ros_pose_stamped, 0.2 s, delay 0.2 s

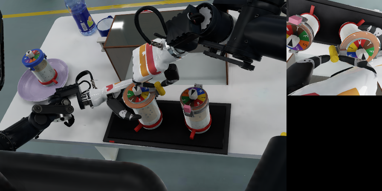R 397 -20 169, 17 4 -98, -19 98 1, 15, tips -8 113 203, -9 152 206, -16 119 145, -37 124 145, -55 128 144. L 389 37 86, -50 -83 -23, 85 -52 1, 65, tips -16 103 185, -14 193 188, 1 134 131, 21 141 129, 39 150 128. Camera -16 -215 715, 54 32 -77, 21 -95 -25
right_pose: {position: {x: 0.3969, y: -0.0198, z: 0.1694}, orientation: {x: -0.092, y: 0.992, z: 0.013, w: 0.088}}
right_gripper: {position: 0.0155}
right_thumb: {thumb_x: -0.0078, thumb_y: 0.1127, thumb_z: 0.2029}
right_index: {index_x: -0.0088, index_y: 0.1525, index_z: 0.2058}
right_middle: {middle_x: -0.0161, middle_y: 0.1191, middle_z: 0.1447}
right_ring: {ring_x: -0.0366, ring_y: 0.1236, ring_z: 0.1450}
right_little: {little_x: -0.0550, little_y: 0.1283, little_z: 0.1443}
left_pose: {position: {x: 0.3893, y: 0.0372, z: 0.0858}, orientation: {x: 0.685, y: 0.383, z: -0.538, w: 0.306}}
left_gripper: {position: 0.0649}
left_thumb: {thumb_x: -0.0164, thumb_y: 0.1031, thumb_z: 0.1854}
left_index: {index_x: -0.0136, index_y: 0.1933, index_z: 0.1881}
left_middle: {middle_x: 0.0012, middle_y: 0.1341, middle_z: 0.1311}
left_ring: {ring_x: 0.0207, ring_y: 0.1409, ring_z: 0.1292}
left_little: {little_x: 0.0386, little_y: 0.1499, little_z: 0.1283}

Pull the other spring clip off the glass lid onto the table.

right_pose: {position: {x: 0.3972, y: -0.0261, z: 0.1680}, orientation: {x: -0.093, y: 0.992, z: 0.008, w: 0.088}}
right_gripper: {position: 0.0000}
right_thumb: {thumb_x: -0.0078, thumb_y: 0.1126, thumb_z: 0.2030}
right_index: {index_x: -0.0088, index_y: 0.1526, index_z: 0.2058}
left_pose: {position: {x: 0.3882, y: 0.0373, z: 0.0826}, orientation: {x: 0.685, y: 0.385, z: -0.538, w: 0.303}}
left_gripper: {position: 0.0191}
left_thumb: {thumb_x: -0.0161, thumb_y: 0.1029, thumb_z: 0.1854}
left_index: {index_x: -0.0135, index_y: 0.1928, index_z: 0.1881}
